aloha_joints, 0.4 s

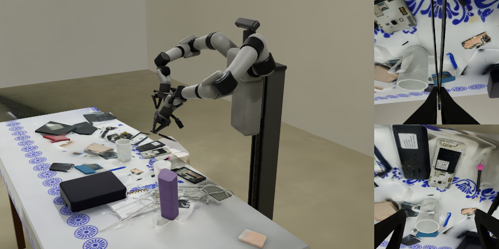R joints -40 74 -40 -128 -64 -66 -46, 360 -201 231, 18 6 -98, -38 93 -1, 74. L joints -59 23 -82 -102 -71 -10 -63, 438 -70 165, 52 -8 -85, 15 99 0, 4. Camera 928 1694 865, -33 -88 -34, -94 35 0
[-1.030, 0.406, -1.426, -1.781, -1.237, -0.175, -1.096, 0.04, -0.704, 1.290, -0.699, -2.237, -1.125, -1.155, -0.796, 0.82]

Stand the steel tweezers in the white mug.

[-1.044, 0.369, -1.418, -1.712, -1.396, -0.178, -0.956, 0.00, -0.704, 1.290, -0.699, -2.237, -1.125, -1.155, -0.796, 0.83]
